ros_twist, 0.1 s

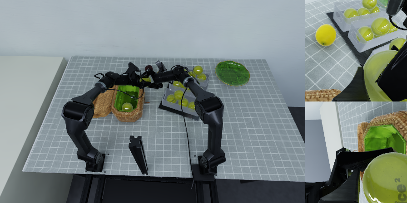R 421 47 194, 15 84 -52, -12 -50 -86, 78. L 419 46 199, 38 -76 -52, -77 -58 28, 62. Camera -166 -21 934, 52 2 -86, 3 -100 -1

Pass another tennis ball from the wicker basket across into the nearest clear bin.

right_twist: {linear: {x: 0.000, y: -0.003, z: -0.006}, angular: {x: 0.00, y: 0.01, z: 0.03}}
right_gripper: {position: 0.037}
left_twist: {linear: {x: 0.000, y: 0.000, z: 0.000}, angular: {x: 0.00, y: 0.00, z: 0.00}}
left_gripper: {position: 0.030}
